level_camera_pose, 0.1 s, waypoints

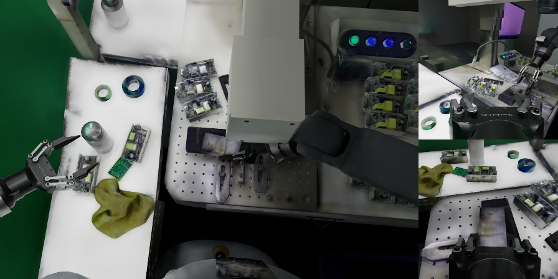R 39 937 286, -63 76 16, 25 0 97, 51. L -272 786 234, 78 26 57, 59 -4 -80, 78. Camera 973, 0 95 31, 100 0 0
R510734322437576516525500597051 L432696308578526557559496420078

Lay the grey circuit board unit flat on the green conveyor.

R510733322437576516525500597036 L433696308579525557559497420078
